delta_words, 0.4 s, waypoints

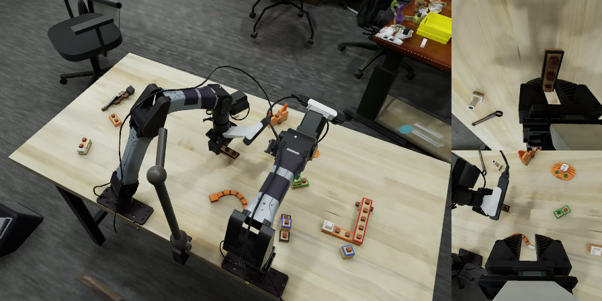R 170 825 654, -9 81 59, 91 30 -29, 31. L -8 1020 837, 4 100 0, -62 2 -78, 31. Camera 1064, 0 78 63, 100 0 0

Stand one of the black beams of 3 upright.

R left 1 down 5 near 6 tipnear 3 open 1 L left 6 down 14 near 2 tipleft 2 close 31
